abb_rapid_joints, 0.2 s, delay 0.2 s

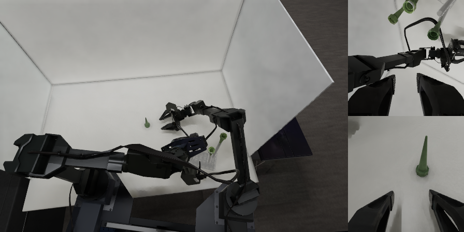R joints 24 47 4 74 61 -130, 360 63 52, -24 82 -51, 97 24 -7, 51. L joints -88 -12 20 51 62 54, 159 -77 368, 69 -37 -62, -8 81 -57, 29. Camera -107 -23 990, 48 3 -87, 9 -100 2
T_ROB_R: MoveAbsJ [24.1,47.2,3.5,73.9,60.7,-130.3], vmax, fine, tool0;
T_ROB_R: g_MoveTo 51.0;
T_ROB_L: MoveAbsJ [-87.8,-11.6,20.1,51.3,61.5,54.3], vmax, fine, tool0;
T_ROB_L: g_MoveTo 29.3;

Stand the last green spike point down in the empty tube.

T_ROB_R: MoveAbsJ [29.7,54.8,-2.9,88.3,57.1,-136.9], vmax, fine, tool0;
T_ROB_R: g_MoveTo 51.7;
T_ROB_L: MoveAbsJ [-84.9,-20.9,12.3,56.2,59.0,48.5], vmax, fine, tool0;
T_ROB_L: g_MoveTo 29.7;
